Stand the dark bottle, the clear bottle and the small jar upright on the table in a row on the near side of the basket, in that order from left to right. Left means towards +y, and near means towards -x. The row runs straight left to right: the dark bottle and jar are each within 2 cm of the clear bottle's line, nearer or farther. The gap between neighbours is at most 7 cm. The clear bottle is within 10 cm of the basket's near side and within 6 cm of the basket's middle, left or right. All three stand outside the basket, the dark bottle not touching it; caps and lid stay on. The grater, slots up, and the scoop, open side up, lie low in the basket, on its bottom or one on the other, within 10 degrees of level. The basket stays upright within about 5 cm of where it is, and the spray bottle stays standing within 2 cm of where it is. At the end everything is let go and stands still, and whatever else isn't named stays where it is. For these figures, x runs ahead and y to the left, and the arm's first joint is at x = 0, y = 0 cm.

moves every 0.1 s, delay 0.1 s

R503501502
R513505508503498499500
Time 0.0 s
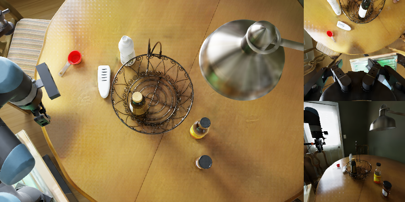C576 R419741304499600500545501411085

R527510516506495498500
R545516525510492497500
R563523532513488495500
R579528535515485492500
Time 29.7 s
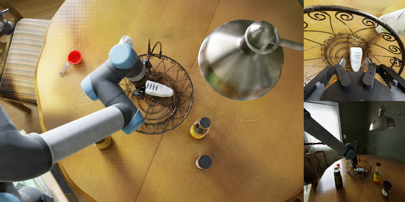C576 R493803339524597498521497598069

R405417506499486510500
R422434503499489508500
R435448499499491507500
R458467498500494504500
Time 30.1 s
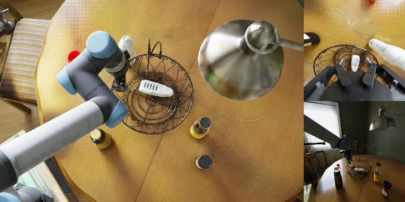C576 R473785341517598499511499599069

R475481498500497503500
R486490499
R493495500
R496497500
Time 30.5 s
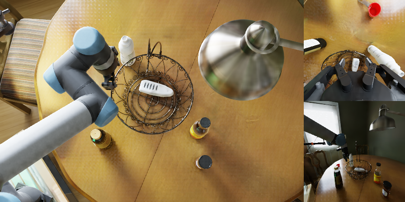C576 R467780341515599500508499600069

R498498500
hold
hold
hold
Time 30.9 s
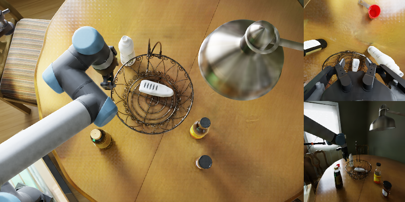C576 R466780340515599499508499600069

hold
R478516523500493504500
R421550567500480514500
R422550566500480514500
R369579591498471522500
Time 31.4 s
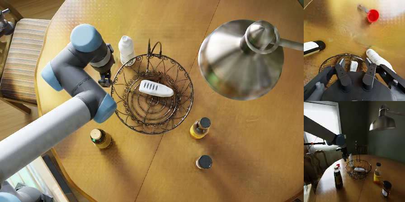C576 R458785349509600501500499600069

R392564570498477517500
R416549550498482513500
R417547542498484512500
R442534527498489508500
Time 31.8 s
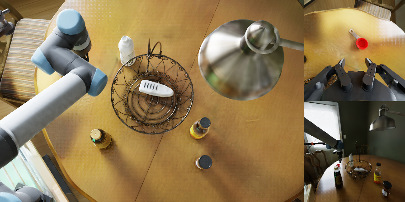C576 R433799365495600500482499598069

R459525519499492506500
R476516511499495504500
R488509506499497502500
R495506503
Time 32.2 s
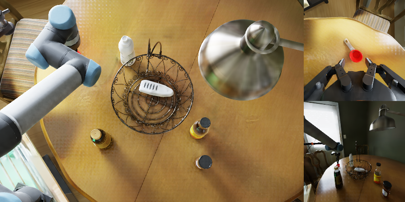C576 R423804369491600499476499597069

R498504502
R499503501
R500502500
hold
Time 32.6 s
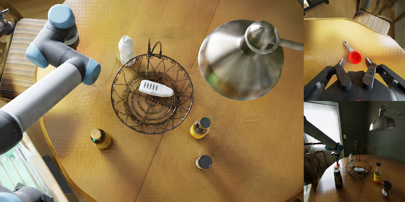C576 R423805369490599498475499597069

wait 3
R500505499
R499511498500500502500
R498517498
R498521498
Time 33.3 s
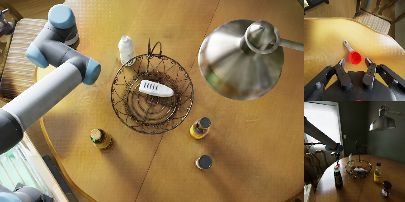C576 R422807369490599498474499597069

R499518498
R500518498
R500517498
R500517499
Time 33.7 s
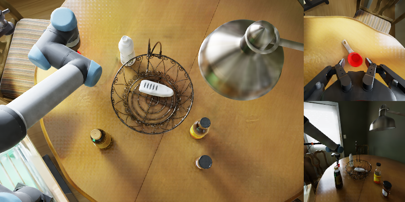C576 R422811369489599498474499597069

R500516499
R500516499
R500514498500501500460
R500512498500501500460
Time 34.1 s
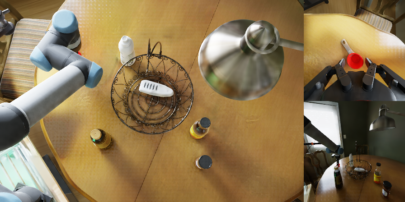C576 R422814369489599498474499597069

R500509498500501500460
R500506498
R500504498500500500460
R500503498499500500460
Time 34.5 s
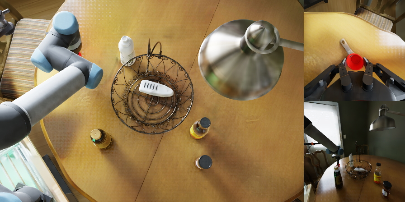C576 R422816370489599498475499597054

R500497497499500500460
R499491496499500500460
R500485496
R500480496
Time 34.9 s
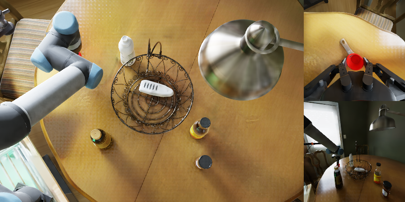C576 R422815369489599498474500597053

R501481497
R501484498
R501489499
R502492500
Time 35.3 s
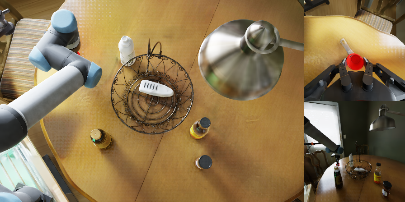C576 R422812368489599497474500597053

R502494500
R502495501
R502496501
R501497501
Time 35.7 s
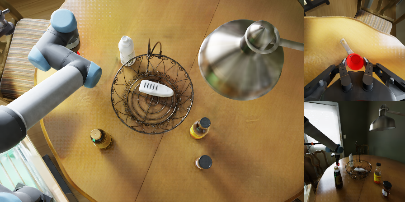C576 R422811368489599497474500597053

hold
hold
hold
hold
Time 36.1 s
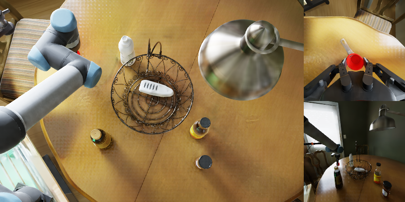C576 R422810368489599498475499597053

hold
R508495495500505500490
R529478481500516500490
R556454458500532500490
R582431430500550500490
R571440436500544500490
R579428414500556500490
